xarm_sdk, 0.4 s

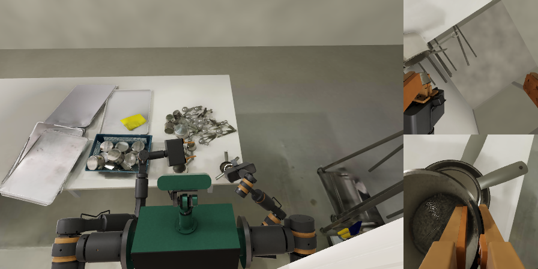R 423 -243 100, 59 11 -80, 33 -94 12, 5. L 532 -25 126, 27 -94 -21, 83 11 55, 72. Camera -163 -27 1265, 57 -4 -82, -4 -100 2
right.set_servo_cartesian([422.9, -243.5, 100.2, 171.5, -36.1, 24.5])
right.set_gripper_position(58)
left.set_servo_cartesian([532.3, -24.9, 125.6, 110.7, 53.8, 32.7])
left.set_gripper_position(844)

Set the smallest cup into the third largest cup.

right.set_servo_cartesian([446.2, -240.7, 95.8, 172.0, -36.0, 24.1])
right.set_gripper_position(0)
left.set_gripper_position(850)
